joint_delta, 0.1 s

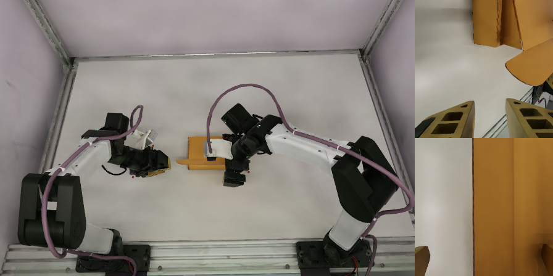R joints 42 100 68 -40 -18 -45, 246 -14 79, 2 42 -91, 100 -1 1, 92. L joints -5 84 47 -45 45 -9, 235 165 87, 2 -71 -70, 1 -70 71, 23. Camera -141 21 943, 49 2 -87, -1 -100 -3

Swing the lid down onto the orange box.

R512526485547507521501 L500500500500500500501
